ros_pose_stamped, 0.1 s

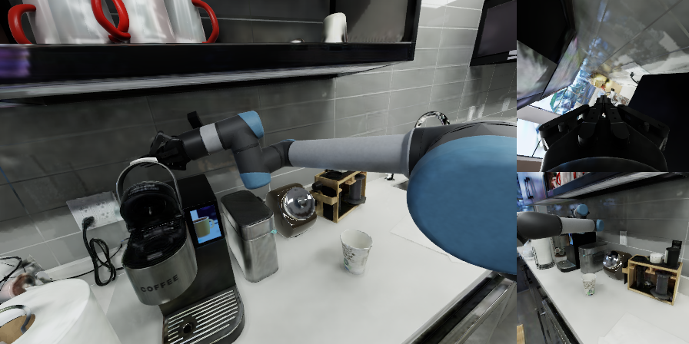R 697 662 601, 20 96 -18, 46 -26 -85, 1. Camera 161 547 702, 90 -29 -34, -35 -93 -12
pose: {position: {x: 0.6970, y: 0.6624, z: 0.6012}, orientation: {x: -0.758, y: -0.121, z: -0.230, w: 0.598}}
gripper: {position: 0.0013}

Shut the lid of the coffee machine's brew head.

pose: {position: {x: 0.6852, y: 0.6647, z: 0.6051}, orientation: {x: -0.759, y: -0.120, z: -0.230, w: 0.597}}
gripper: {position: 0.0002}
